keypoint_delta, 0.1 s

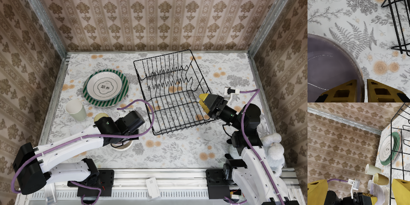R 187 711 413, -79 2 61, 20 95 24, 72. L -101 857 338, 15 90 41, 99 -17 0, 6. Camera 992, 0 87 49, 100 0 0

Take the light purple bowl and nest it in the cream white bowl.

R500500500499496499501504502 L504509503486506494498503494
